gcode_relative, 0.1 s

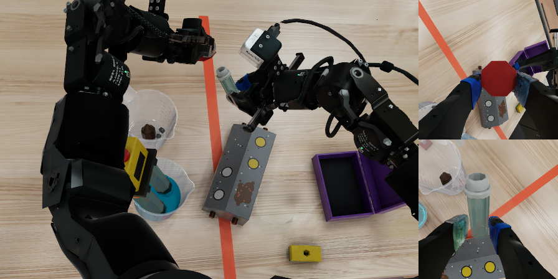R 378 -3 149, 37 54 -76, 78 -62 -6, 20. L 422 55 203, 21 -77 -60, -44 -63 64, 32. Camera 1 202 865, 37 -20 -91, -8 -98 18

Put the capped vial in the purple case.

T1 G91 G1 X0.0 Y0.0 Z0.0 A0.0 B0.0 C0.0 S0.0
T2 G91 G1 X-1.9 Y-2.2 Z-1.7 A0.3 B0.5 C-0.4 S0.0
